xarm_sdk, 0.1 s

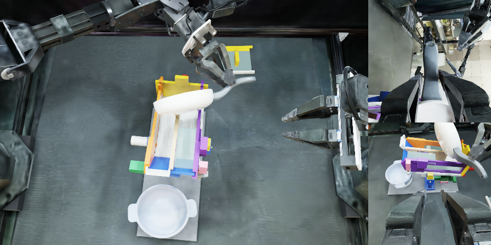R 29 -192 306, 8 87 -48, 100 -8 1, 20. L 135 -95 260, -67 -69 -27, -27 -11 96, 22. Camera -173 -23 868, 35 2 -94, 2 -100 -1
right.set_servo_cartesian([29.4, -191.5, 305.8, 179.2, -61.1, 86.0])
right.set_gripper_position(292)
left.set_servo_cartesian([135.2, -95.4, 260.3, 105.9, -6.5, -45.9])
left.set_gripper_position(316)

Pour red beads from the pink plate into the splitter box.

right.set_servo_cartesian([29.3, -191.5, 306.0, 179.3, -61.0, 86.0])
right.set_gripper_position(301)
left.set_servo_cartesian([141.5, -95.2, 254.0, 99.8, -2.8, -45.9])
left.set_gripper_position(0)
